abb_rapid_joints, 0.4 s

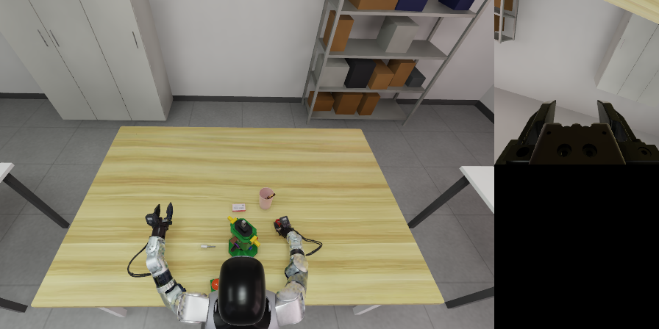R joints -48 -26 45 75 50 -8 26, 428 -180 18, 80 32 -51, -37 93 0, 34. L joints -19 30 40 -9 -42 42 -16, 369 318 263, 100 1 9, 2 94 -33, 49. Camera -130 5 1116, 65 -2 -76, 0 -100 3
T_ROB_R: MoveAbsJ [-47.7,-26.0,45.0,75.0,49.9,-8.1,26.5], vmax, fine, tool0;
T_ROB_R: g_MoveTo 33.9;
T_ROB_L: MoveAbsJ [-18.8,30.4,40.1,-9.4,-42.1,41.7,-15.8], vmax, fine, tool0;
T_ROB_L: g_MoveTo 49.4;

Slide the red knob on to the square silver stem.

T_ROB_R: MoveAbsJ [-43.2,-36.4,44.8,50.2,52.9,3.7,17.1], vmax, fine, tool0;
T_ROB_R: g_MoveTo 0.0;
T_ROB_L: g_MoveTo 48.6;
